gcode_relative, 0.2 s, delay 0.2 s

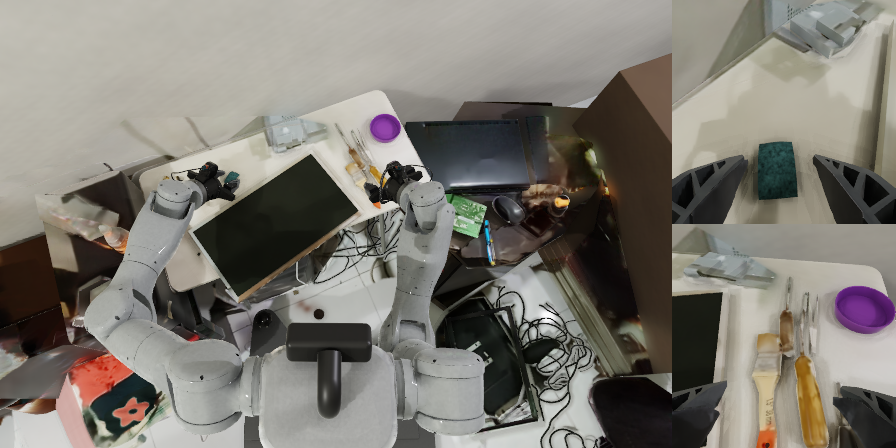R 541 -130 113, 63 37 -69, 50 -87 -1, 78. L 580 303 28, 62 -36 -69, -50 -87 0, 46. Camera -19 -9 1272, 35 0 -94, 1 -100 0

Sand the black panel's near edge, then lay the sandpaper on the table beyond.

T1 G91 G1 X0.0 Y0.0 Z0.0 A0.0 B0.0 C0.0 S78.8
T2 G91 G1 X-10.8 Y5.1 Z18.3 A0.2 B-0.1 C0.0 S78.8
